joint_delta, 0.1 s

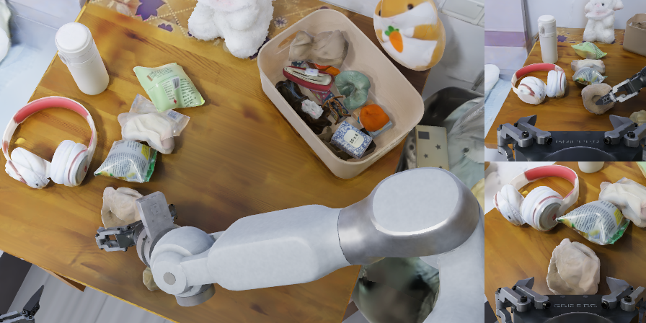R joints -167 -89 88 90 129 5 39, 440 210 51, 42 46 -78, 49 -84 -23, 101. L joints 128 -72 -75 -136 -28 31 30, 302 347 188, 79 -20 -58, -24 -97 0, 102. Camera 148 -17 1156, 35 2 -94, 5 -100 0

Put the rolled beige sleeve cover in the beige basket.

R501477480471514507479501 L500500500500500500500501
